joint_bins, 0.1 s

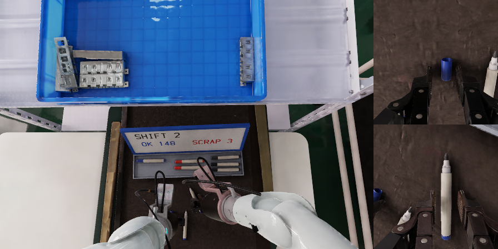R joints 83 -82 -91 44 -87 -50 93, 382 26 48, -1 38 -93, 45 -83 -34, 23. L joints -81 74 88 -77 121 76 -156, 321 112 44, 0 -1 -100, 0 -100 1, 24. Camera 452 25 871, 22 6 -97, 5 -100 -5

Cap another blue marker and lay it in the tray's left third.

128 128 128 128 128 128 128 62 128 128 128 128 128 128 128 63
